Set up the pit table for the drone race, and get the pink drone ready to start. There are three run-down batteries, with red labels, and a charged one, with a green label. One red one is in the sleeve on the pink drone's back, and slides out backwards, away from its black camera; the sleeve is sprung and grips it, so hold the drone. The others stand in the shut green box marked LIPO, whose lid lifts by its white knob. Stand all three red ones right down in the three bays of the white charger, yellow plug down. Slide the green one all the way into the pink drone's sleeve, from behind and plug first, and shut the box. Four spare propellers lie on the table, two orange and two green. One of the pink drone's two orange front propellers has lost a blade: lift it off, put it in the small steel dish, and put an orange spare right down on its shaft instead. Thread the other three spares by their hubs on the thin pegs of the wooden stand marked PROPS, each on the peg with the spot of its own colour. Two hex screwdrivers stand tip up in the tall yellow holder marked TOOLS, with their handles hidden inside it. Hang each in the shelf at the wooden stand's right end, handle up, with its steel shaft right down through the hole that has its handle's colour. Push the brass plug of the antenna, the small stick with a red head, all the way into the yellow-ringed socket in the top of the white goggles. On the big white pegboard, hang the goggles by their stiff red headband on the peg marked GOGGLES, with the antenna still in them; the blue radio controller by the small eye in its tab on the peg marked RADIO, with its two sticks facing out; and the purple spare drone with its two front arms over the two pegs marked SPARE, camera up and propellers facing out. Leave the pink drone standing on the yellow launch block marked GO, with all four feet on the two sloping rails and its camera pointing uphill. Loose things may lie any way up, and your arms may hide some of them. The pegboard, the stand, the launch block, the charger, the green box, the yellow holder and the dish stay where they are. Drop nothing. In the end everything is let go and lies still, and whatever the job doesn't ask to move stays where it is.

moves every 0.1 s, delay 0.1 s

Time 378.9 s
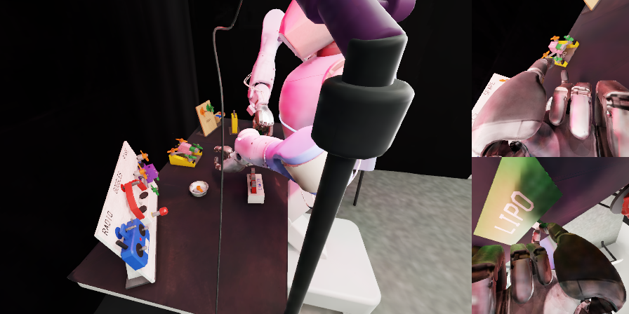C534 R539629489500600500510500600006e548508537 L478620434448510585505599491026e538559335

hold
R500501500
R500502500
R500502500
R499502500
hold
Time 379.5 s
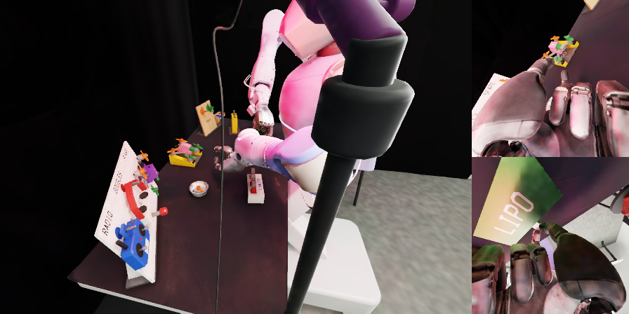C534 R539629489500600500510500600006e548508537 L478620434448510585505599491026e538559335

R500502500
hold
R500502500
hold
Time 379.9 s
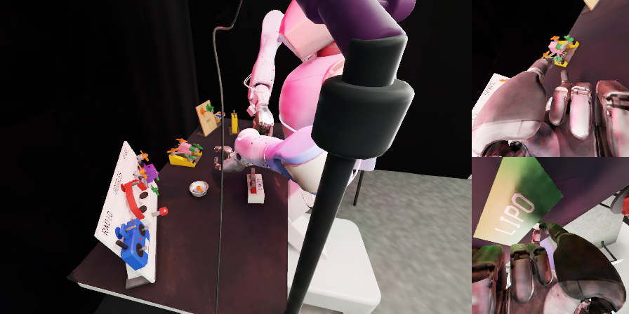C534 R540630489500600500510500600006e547508537 L478620434448510585505599491026e538559335

R500502500e496500495
Re496500495
R500500500
hold
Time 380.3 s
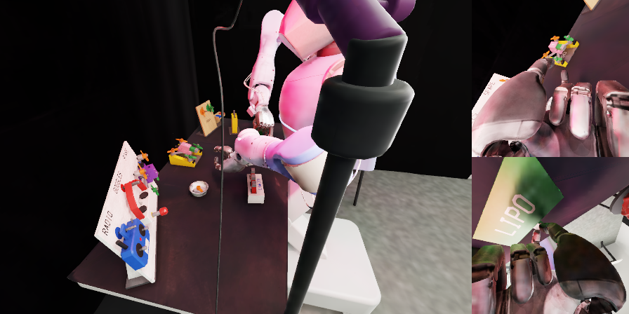C534 R540630489500600500509500600006e547508536 L478620434448510585505599491026e538559335

R500499500
R501499501
hold
hold
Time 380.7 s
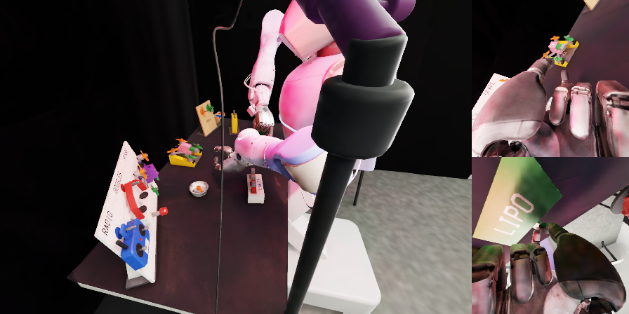C534 R540630490500600500510500600006e547507536 L478620434448510585505599491026e538559336

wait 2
R499494501 L501498503499501500500
R499488501499501499500 L502496506499503501500
R499486501 L503495508499504501500
R499486502499502500500 L503495507499504501500
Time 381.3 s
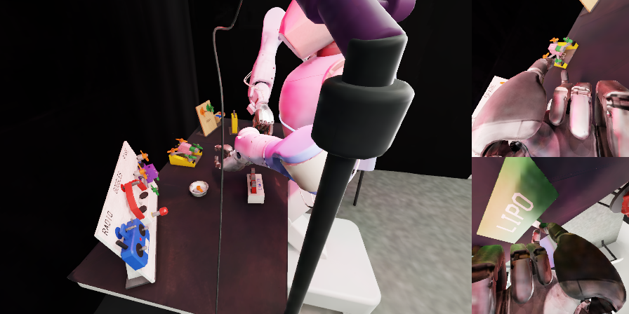C534 R539626490501600500511500599006e549505536 L479619436450511586503599489026e537559336

R499488501 L503495506499503501500
R496492505498505499500 L503496506499503500500
R493494509497509499500 L503496507499503500500
R492494510496511499500e517503519 L503495508500503501500
